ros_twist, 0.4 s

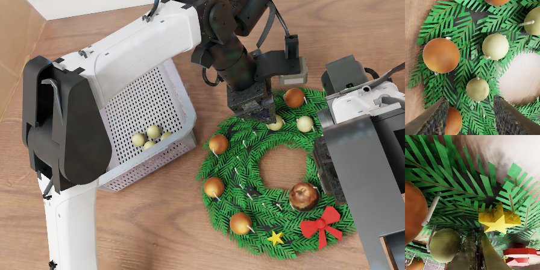R 264 -79 31, -5 38 -92, -92 -37 -10, 0. L 397 38 68, -6 -18 -98, -96 -26 11, 44. Camera -2 -201 699, 43 44 -79, 21 -90 -39

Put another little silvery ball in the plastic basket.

right_twist: {linear: {x: 0.000, y: 0.000, z: -0.001}, angular: {x: 0.00, y: 0.00, z: 0.00}}
right_gripper: {position: 0.000}
left_twist: {linear: {x: -0.001, y: -0.001, z: -0.011}, angular: {x: 0.00, y: 0.00, z: -0.01}}
left_gripper: {position: 0.045}
